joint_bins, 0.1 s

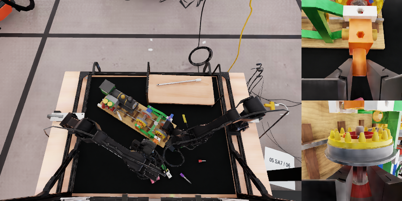R joints 20 104 46 6 38 -52, -31 -57 63, 41 67 -61, 32 52 79, 16. L joints -29 135 104 -58 -40 -87, -126 10 60, 55 -34 -77, -53 -85 0, 15. Camera -297 6 1043, 41 1 -91, 1 -100 -1

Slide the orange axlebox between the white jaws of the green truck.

128 128 128 128 128 128 0 128 128 128 128 128 129 0
